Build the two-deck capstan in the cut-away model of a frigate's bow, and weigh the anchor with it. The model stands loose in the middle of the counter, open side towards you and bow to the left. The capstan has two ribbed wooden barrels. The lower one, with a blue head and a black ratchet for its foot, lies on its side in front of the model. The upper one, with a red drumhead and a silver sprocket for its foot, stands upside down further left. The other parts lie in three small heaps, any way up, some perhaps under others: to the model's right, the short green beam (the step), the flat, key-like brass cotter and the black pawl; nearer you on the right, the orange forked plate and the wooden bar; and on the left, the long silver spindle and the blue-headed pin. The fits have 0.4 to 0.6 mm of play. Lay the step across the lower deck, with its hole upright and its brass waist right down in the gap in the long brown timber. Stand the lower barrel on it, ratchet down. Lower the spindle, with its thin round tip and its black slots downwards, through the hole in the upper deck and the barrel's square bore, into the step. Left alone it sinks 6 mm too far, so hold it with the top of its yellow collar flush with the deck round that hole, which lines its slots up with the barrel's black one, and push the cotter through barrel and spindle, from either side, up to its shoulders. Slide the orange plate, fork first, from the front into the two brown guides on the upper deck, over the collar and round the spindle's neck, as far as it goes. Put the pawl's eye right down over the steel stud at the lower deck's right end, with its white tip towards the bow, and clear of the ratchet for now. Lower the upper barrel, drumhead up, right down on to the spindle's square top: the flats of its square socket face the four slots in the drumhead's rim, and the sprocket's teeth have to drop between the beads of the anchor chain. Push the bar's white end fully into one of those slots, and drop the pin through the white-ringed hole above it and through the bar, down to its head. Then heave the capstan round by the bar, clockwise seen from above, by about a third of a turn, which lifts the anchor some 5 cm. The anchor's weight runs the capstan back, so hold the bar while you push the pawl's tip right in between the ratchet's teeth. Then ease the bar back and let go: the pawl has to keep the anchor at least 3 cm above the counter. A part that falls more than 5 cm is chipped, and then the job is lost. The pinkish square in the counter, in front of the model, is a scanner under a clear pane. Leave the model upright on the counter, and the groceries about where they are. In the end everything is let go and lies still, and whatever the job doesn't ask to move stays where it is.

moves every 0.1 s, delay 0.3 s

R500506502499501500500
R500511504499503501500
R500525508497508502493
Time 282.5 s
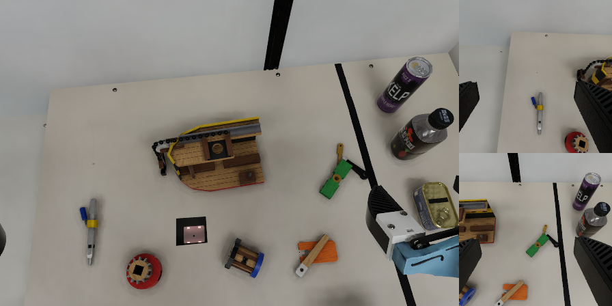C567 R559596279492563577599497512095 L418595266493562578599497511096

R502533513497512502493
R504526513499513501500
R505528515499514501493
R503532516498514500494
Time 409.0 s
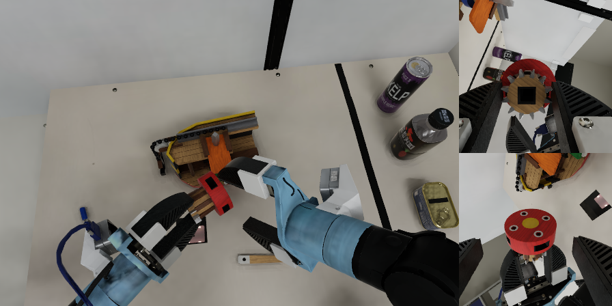C567 R503614280434561543536577447092 L487622279565508576486403522048

hold
hold
R492509505
R486515510
R483519513
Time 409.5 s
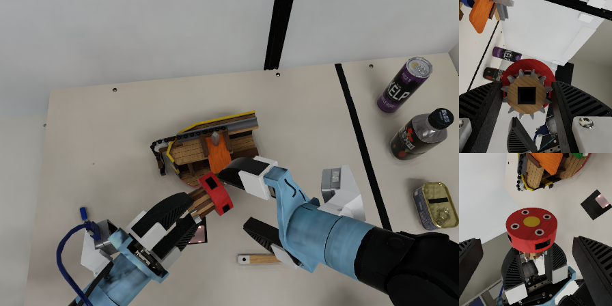C567 R503613279434561543536577447092 L487622279565508576486403522048

R483521513
R485519510
R487517509
R490515507
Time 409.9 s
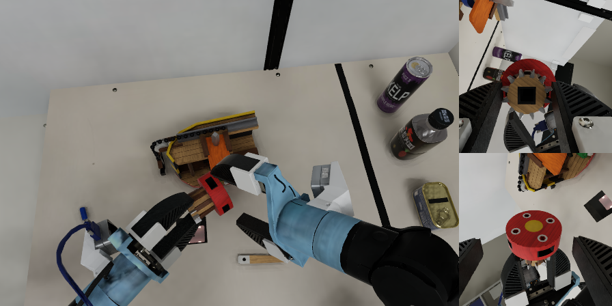C567 R500616282433560544536577448092 L487622279565508576486403522048

R493513506
R493512505
R492512504
R492512504
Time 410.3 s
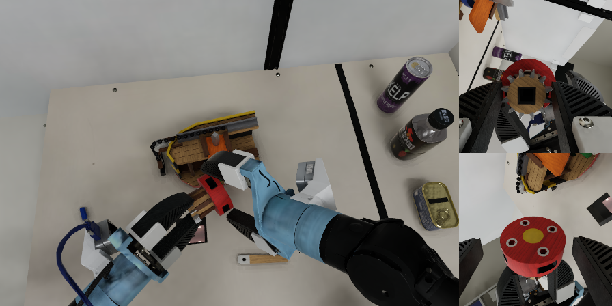C567 R496619284434560544536577448092 L487622279565508576486403522048

R492512504
R495511504
R496510503
R498508501
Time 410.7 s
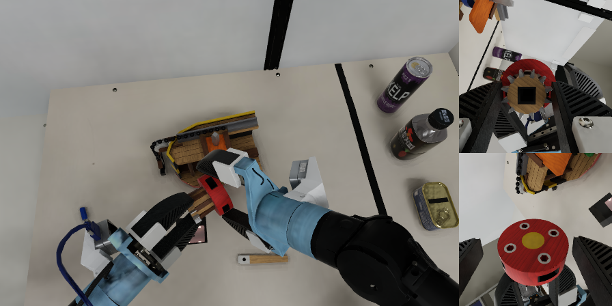C567 R494621285433560544535577447092 L487622279565508576486403522048

R498508501
R498508501
R498508501499501500488
R499506500499500500488
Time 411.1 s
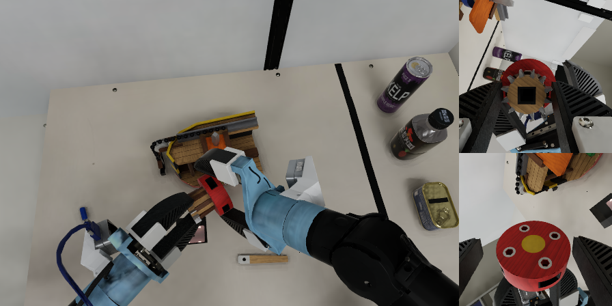C567 R494621286433560544535577447092 L487622279565508576486403522048

R499504500499500500492
hold
hold
hold
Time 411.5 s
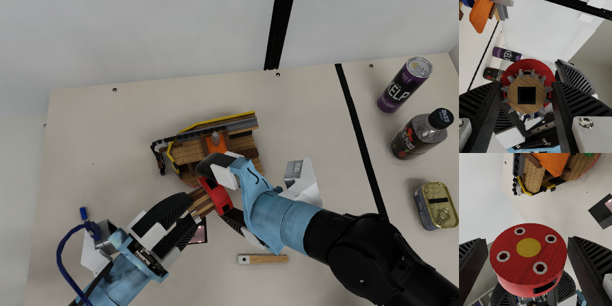C567 R493623286434561544535577447082 L487622279565508576486403522048

hold
R500499500500500500460
R500499500501500500460
R500500500500500500460
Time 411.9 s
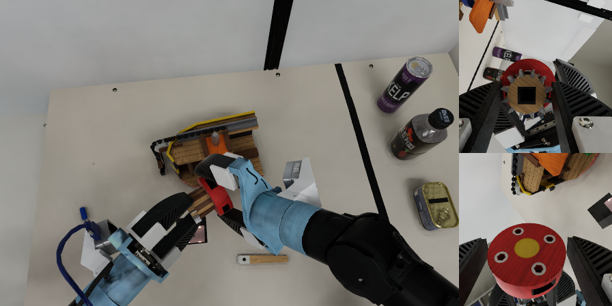C567 R493623286434561543536577446081 L487622279565508576486403522048

R500499501500501500460
R501499501501501500460
hold
hold
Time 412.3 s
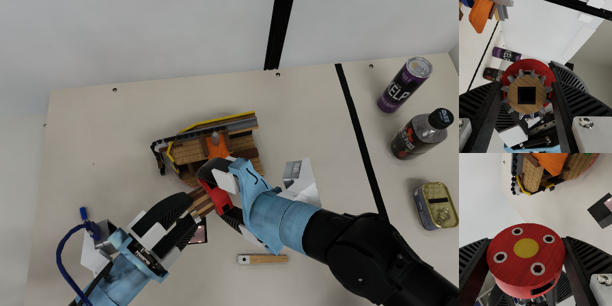C567 R493623286434561543536577446068 L487622279565508576486403522048

hold
hold
R500499500515487490490 L500500500500500499518
R500499500531473479490 L500500500500500499518
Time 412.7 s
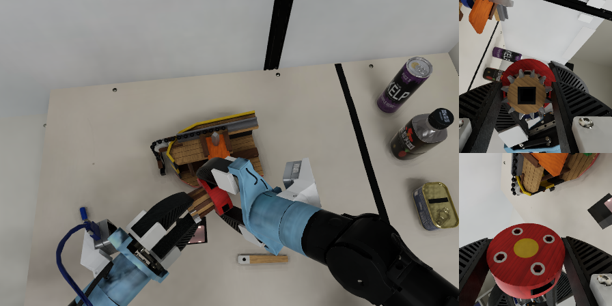C567 R493623286434561543535577446068 L487622279565508576486403521048

R501500500545461470490 L500500500500500499516
R501500500550456466490
R503503499550456464490 L490499490500500501500
R504506498549457463490 L480497479
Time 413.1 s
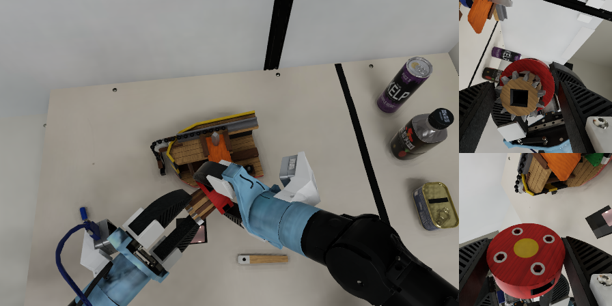C567 R492623286433560544550580466068 L487622279565508576486403522064

R503505497533469474490 L482501480
R505501511524482486490 L483511487495500510500
R507496526519492497490 L483520492491500517500
R506494528515497501490 L487521494491501517500
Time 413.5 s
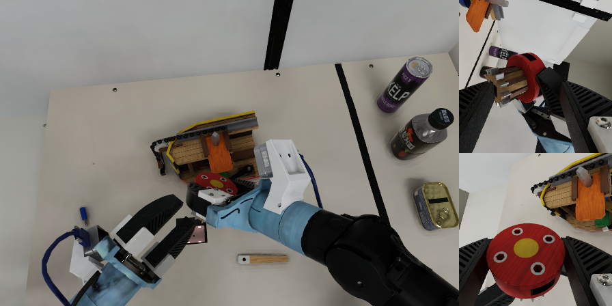C567 R493623287433559546574557535068 L483619276564505576484403520065

R505491533517501501490 L486522496490502519500
R505489537519504500490 L485522498489502522500
R504490539521506498490 L483524498489503525495
R504491538522508495490 L483526498489504526495
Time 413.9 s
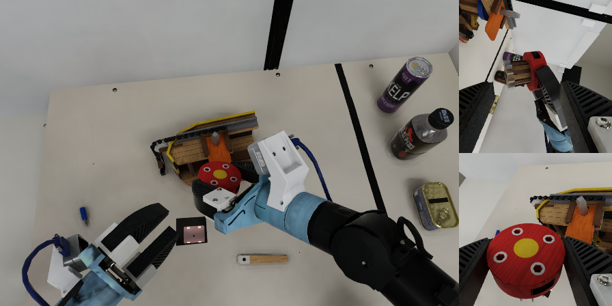C567 R494623292432554550573542554068 L478621273563517576495403526065

R503493533521509493490 L482527499489505526494
R501494528521509492490 L481526499488506525500
R498497526520510490490 L481527499486507524500
R497498526520512487490 L482529499485507524500
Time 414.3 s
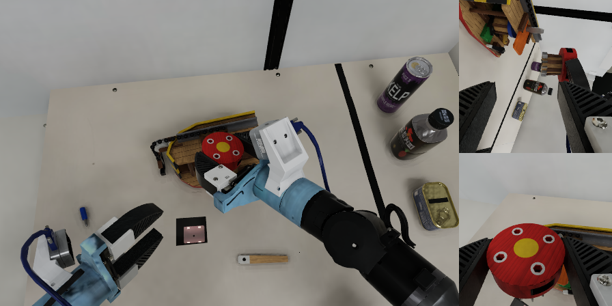C567 R496621304437543565577528557068 L472626274557538573517408535061

R495501529515510489490 L480533500483508523495
R493503532510508492490 L477533501483508523495
R492504525505504497490 L474534502482510523495
R493505515504502499490 L474534502481510521500
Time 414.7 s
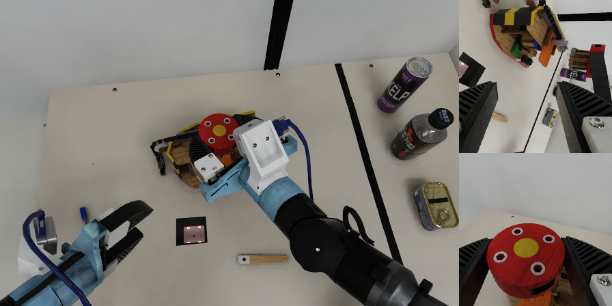C567 R494622312449534579585507552068 L465630275549558565539419543058

R496501508 L470536503481511520500
R498497505 L467538503480512519500
R498496502 L465536503480513517494
R499496502 L465536503480513515494
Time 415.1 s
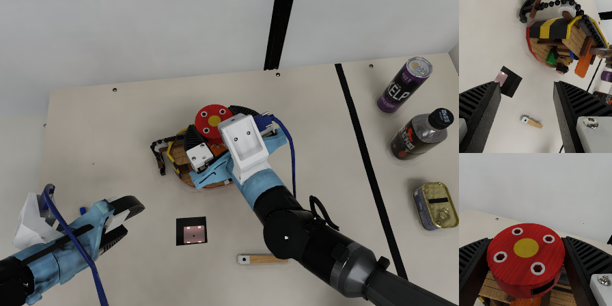C567 R493626319455532583588500548068 L457638278538578550559438552053

R499496501 L473529500484511512500
R499496501 L472529500485510510495
R499497501 L470529501484511510500
R499497501 L470528501484510509500
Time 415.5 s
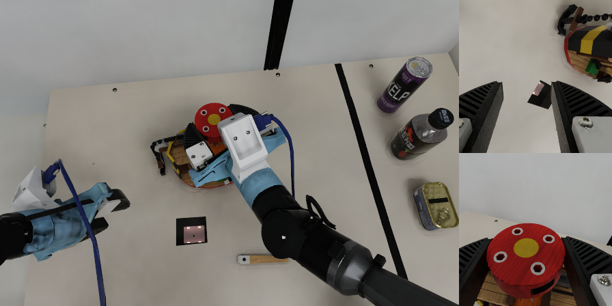C567 R492626320455531584588500547068 L446648282528591532573458554047

R499497501 L468529500484511510500
R499497501 L467529500485510509500
R499498501 L468528499485510509500
L477521496488508506500
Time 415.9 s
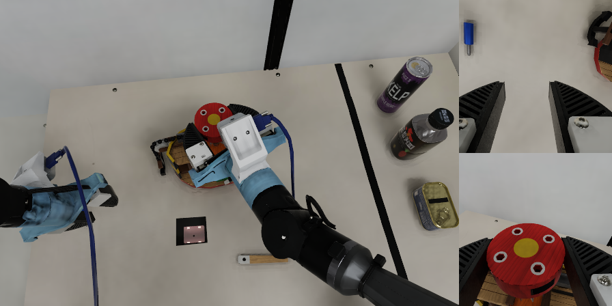C567 R492626320455531584588499547068 L437655285521596518581472551043

L481518495488507505493
L484515494489506505493
L484515494489505505495
L485514492490505504500
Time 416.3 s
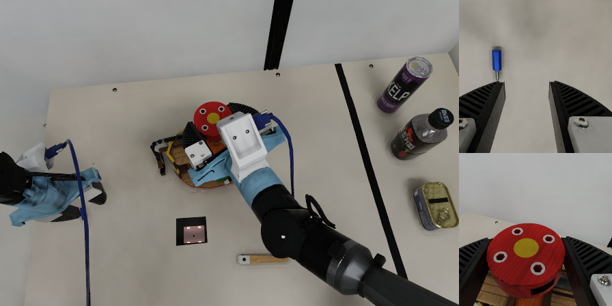C567 R492625320455531584588499547068 L428662288514599507587484546042

L487512492491504503500
L489511491491504503500
L491510491491504503500
L491510491492503503500
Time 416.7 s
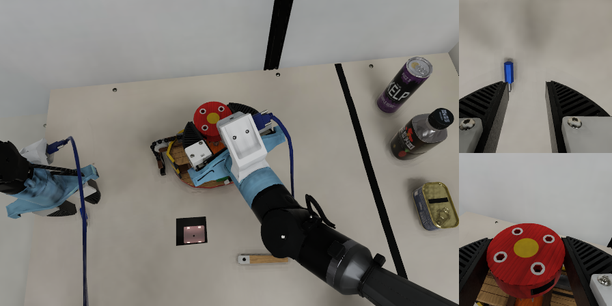C567 R492625320455531584588499547068 L424665290511599502590490543036

L491510491492503502500
L492509491492503502500
L495507490493502501500
L497505489493502501500
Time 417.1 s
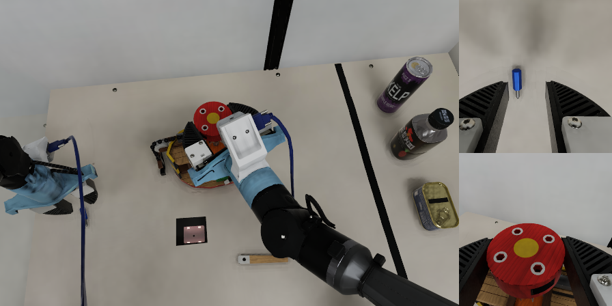C567 R492625320455531584588499547068 L421667290508600498591494541036

L498504489494501501500
L498504489494501500500
L498505489494501500500
L499504491495501500500
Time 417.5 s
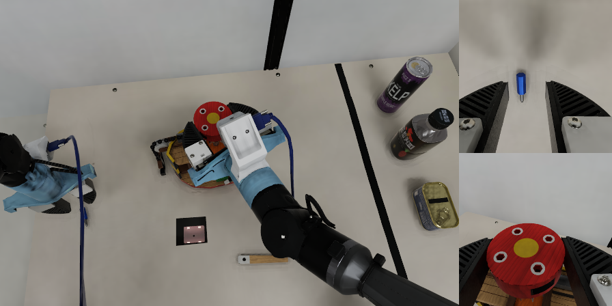C567 R492625320455531584588499547068 L420667291507600497591495540036

L499502494497501500500
L500501497
hold
hold
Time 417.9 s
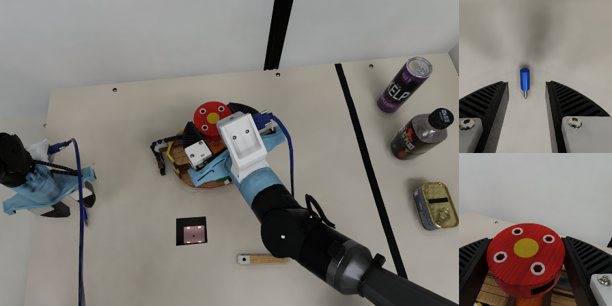C567 R492625320455531584588499547068 L420668289507599492592497540036

hold
R501501500
R501503501499500499490
R501505501
R501506501
R501507501
R501507501498500499490
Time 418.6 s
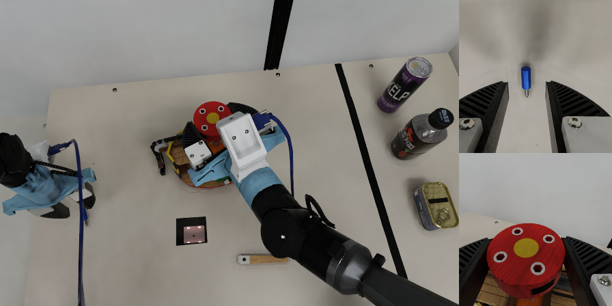C567 R492625320455531584588499548068 L420668288507599492592497539036

R502507501
R502507501
R502507500497500500490
R501508500
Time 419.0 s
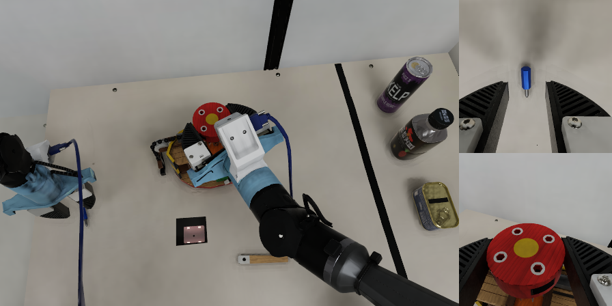C567 R492626320455531584588498548068 L420668288507599492592497539036

R501507500
R501506499
R501506499
R501506499
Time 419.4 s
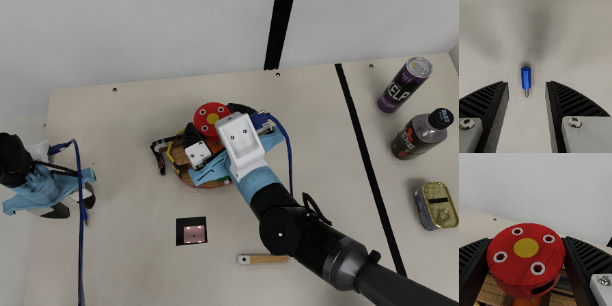C567 R492627321455532584588498548068 L420668288507599492592497539036

R501506499
R501506499
R501505499
R501505499
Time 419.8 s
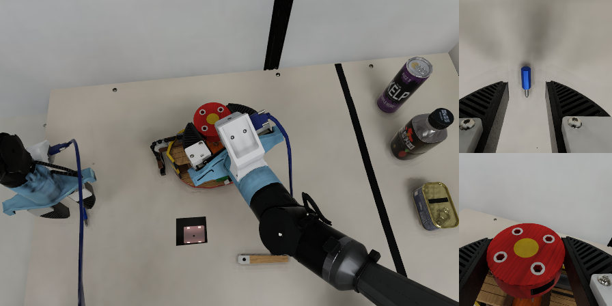C567 R492627321455532584588498548068 L420668288507599492592497539036

R500505499
R501504499
R501503499
R500503499
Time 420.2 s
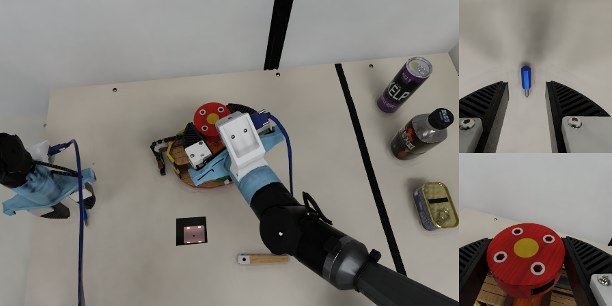C567 R492627321455532583588499548068 L420668288507599492592497539036

hold
hold
R500496500
R500496500
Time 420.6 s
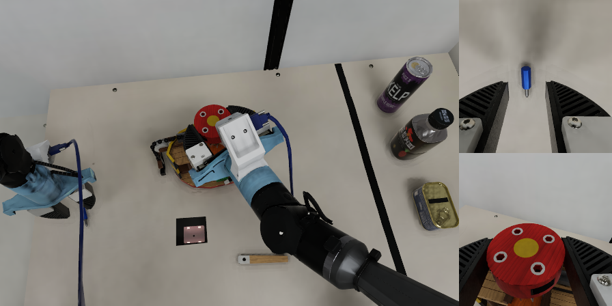C567 R492629320455534582587499548068 L420668288507599492592497539036

R500496500
R500496500
R500496500
R500497500
R500499500502500501508
R500501499504500503500
R499505499504500503500
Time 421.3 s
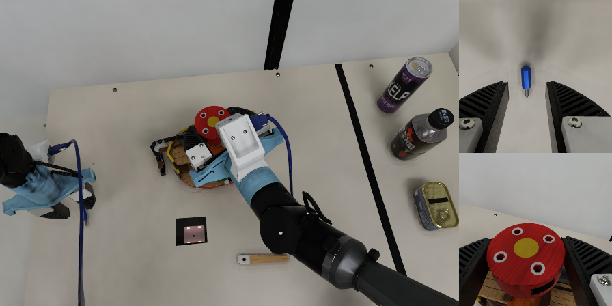C567 R492630320455535582588499548068 L420668288507599492592497539036

R498508499503499501500
R498511500
R498512500
R498510500
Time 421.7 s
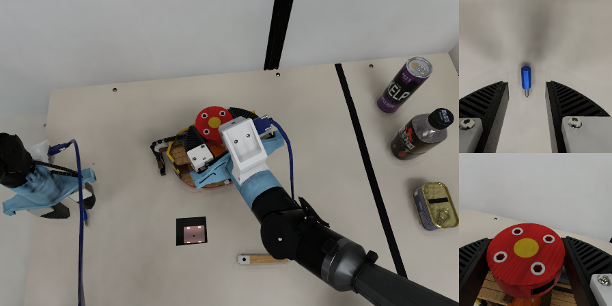C567 R492630320455531584588501547068 L420668288507599492592497539036

R498509500
R498509500
R498509500
R498506500
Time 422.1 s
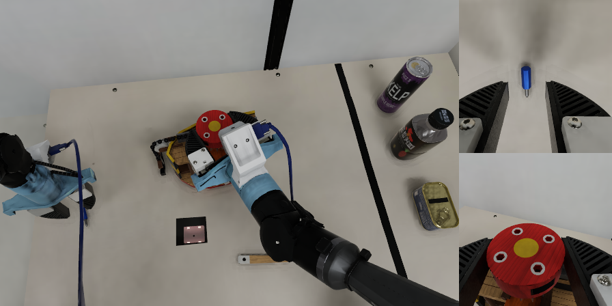C567 R492633320455531584588500548068 L420668288507599492592497539036

R499504500
R499502500
R498502499
R499502500
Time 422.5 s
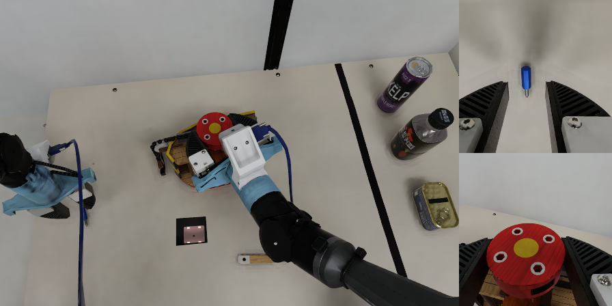C567 R492635320455531584588500547068 L420668288507599492592497539036

R499502500
R499502500
R499502500
hold
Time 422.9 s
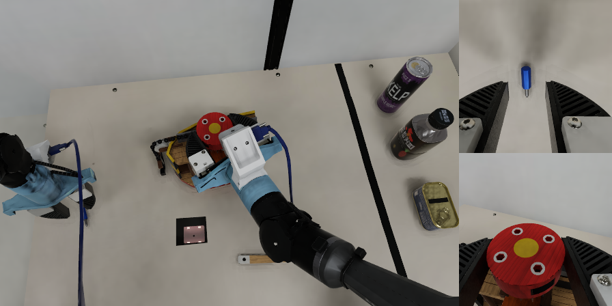C567 R492635320455531584588500548068 L420668288507599492592497539036

hold
hold
R499501499499500500522 L499508500497500500492
R499501499499500500522 L498516499495500500492
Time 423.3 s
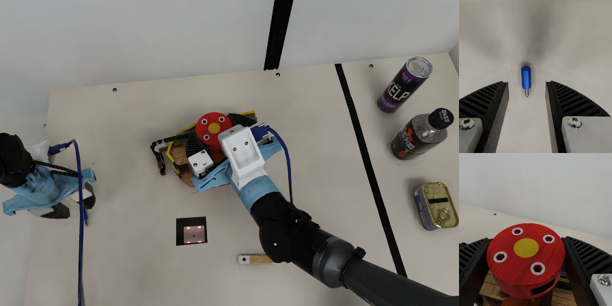C567 R492635320454530584588499548068 L420668288507599492592497539036

R499501499500500500514 L498520499495499500495
L499520501497500501500
R507497487 L499514503
R514493474 L499510502
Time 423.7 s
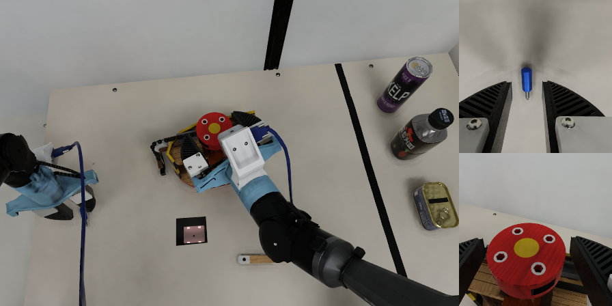C567 R492635320454530584588499548088 L420672287507599487592499539029

R515492473 L499505501
R517493470499498498500 L499502501500500500490
R519496467497495495500 L499501501500499500490
R515498474497496495500 L499501500500499500494
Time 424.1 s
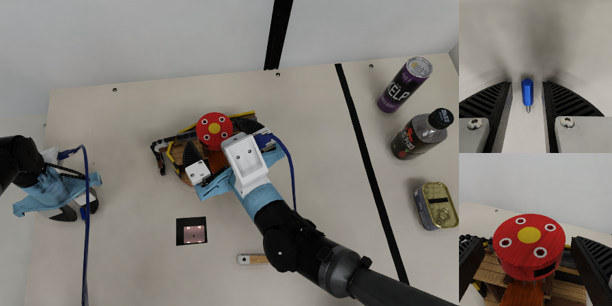C567 R494635315454531583588499548089 L419676287507599486592500539029

R511509475494492491493 L500501500500500500479
R510517475492488488493 L500501500500500500480
R510522470490484486490 L500502500500500500489
R512525468489482486494 L500501500500500500490
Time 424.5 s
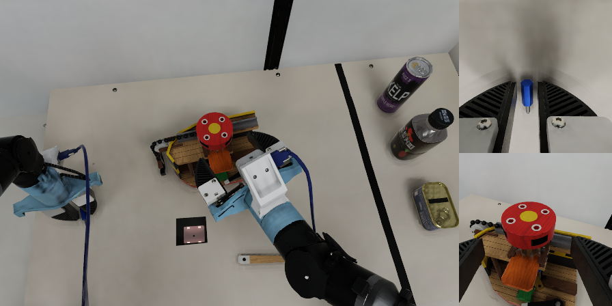C567 R499633307453534581586497551088 L419676288507599486592499539016

R512526467490481485491 L500501499499500500490
R512526465491480485494
R512527464492480485490
R513527464493479485493
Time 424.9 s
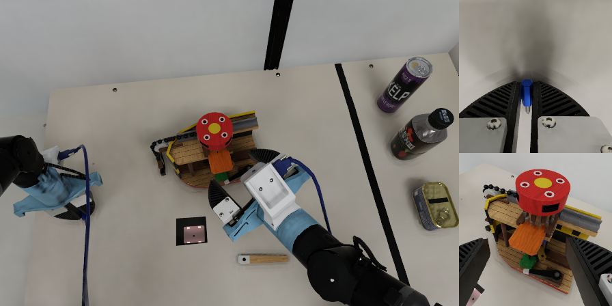C567 R503639299447548569576492564077 L419676288507599486592499539011

R513527463493479487490
R512527463492479488493
R511527462491479489490
R512527462490479489493
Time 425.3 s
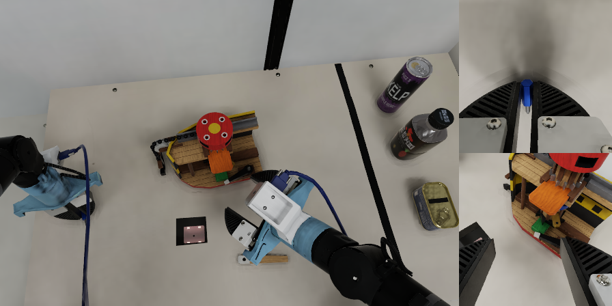C567 R507647289443563553559486580065 L419676288507599486592499539011

R512526463490478489491
R512526465491478489494
R508520474493484492500
R507518476493486493494
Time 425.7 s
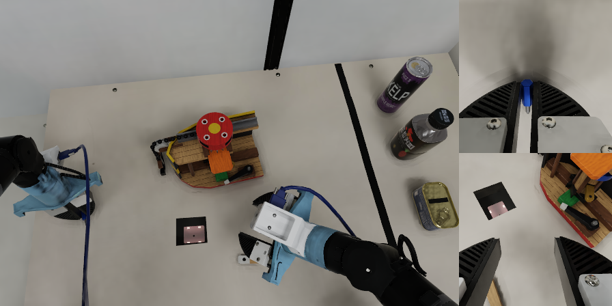C567 R511655279443574535539487591054 L419676288507599486592499539011

R507516479493487493494
R507516479493487493500
R505512482494489495500
R504508486495490496495
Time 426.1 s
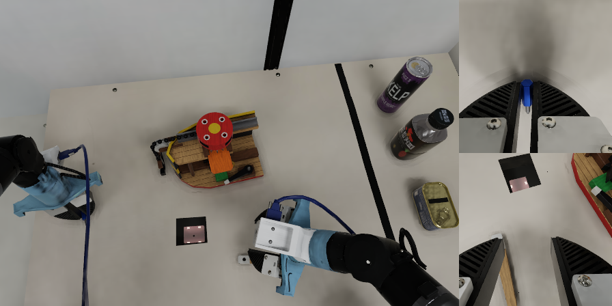C567 R514661272445581521522490597046 L419676288507599486592499539011

R503506488496491496495
R503505489496491496500
R503505489496492497500
R502505488496491497500
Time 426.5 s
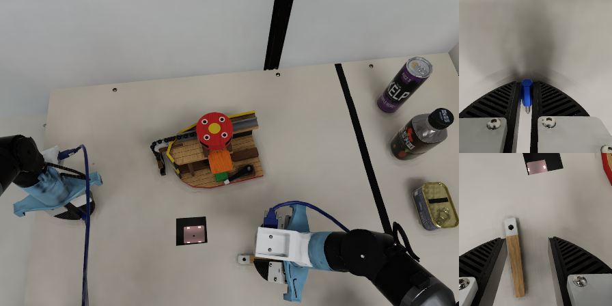C567 R516665268449585511512494599041 L419676288507599486592499539011

R502505488496491497500
R501504491496493498500
R500502493497495499500
R499500494498497500500
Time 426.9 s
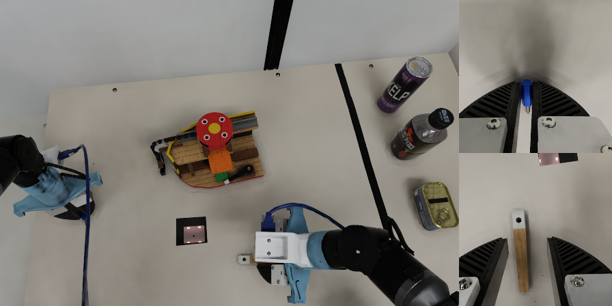C567 R517667265452587505504496600040 L419676288507599486592499539011

R499499495498497500500
R499499495498497500500
R499499495
R500499496
